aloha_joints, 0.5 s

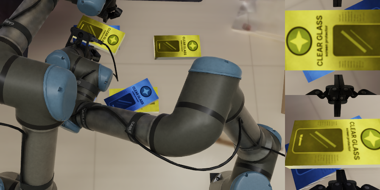R joints -23 -128 -90 -53 55 91, 525 119 46, 53 -25 -81, -42 -91 0, 0. L joints -106 -131 -74 -71 90 188, 647 65 56, -10 4 -99, 41 91 0, 0. Camera 1 -1 1236, 28 -6 -96, -1 -100 6
[-1.845, -2.282, -1.284, -1.231, 1.567, 3.285, 0.00, -0.397, -2.227, -1.569, -0.918, 0.965, 1.591, 0.00]

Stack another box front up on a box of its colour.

[-1.845, -2.275, -1.305, -1.217, 1.567, 3.285, 0.00, -0.404, -2.233, -1.571, -0.907, 0.965, 1.582, 0.00]
